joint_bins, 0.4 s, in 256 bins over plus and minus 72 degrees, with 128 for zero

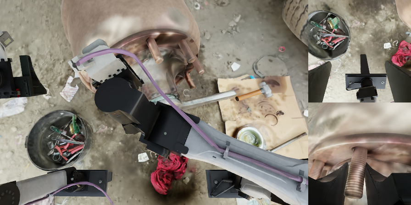R joints 65 95 89 -5 39 -6, 305 82 691, 90 42 -14, 44 -87 21, 25. L joints 12 84 109 -87 6 10, 267 355 651, 47 0 -88, 2 -100 1, 87. Camera 68 -42 1060, 34 7 -94, 0 -100 -7

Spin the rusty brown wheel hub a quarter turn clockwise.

113 113 114 129 113 154 0 128 128 128 128 128 128 255
